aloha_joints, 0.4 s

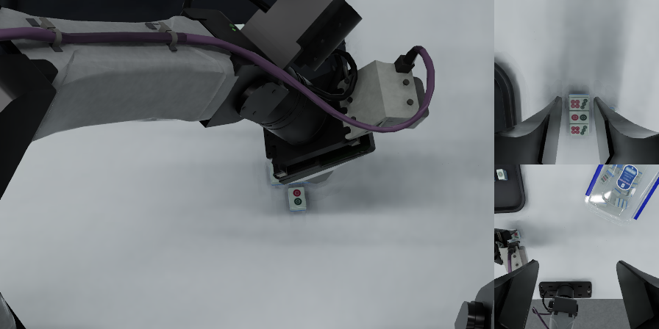R joints -11 85 111 -88 -5 -10, 271 -275 314, 49 0 -87, -1 -100 0, 87. L joints -49 100 58 -17 19 31, 221 -85 33, 6 -57 -82, -100 -8 -2, 34. Camera -114 -1 717, 43 -1 -90, 0 -100 1
[-0.855, 1.752, 1.009, -0.302, 0.335, 0.543, 0.39, -0.200, 1.476, 1.941, -1.533, -0.091, -0.166, 1.00]

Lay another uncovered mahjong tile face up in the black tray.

[-0.854, 1.775, 1.009, -0.307, 0.338, 0.545, 0.41, -0.200, 1.476, 1.941, -1.533, -0.091, -0.166, 1.00]
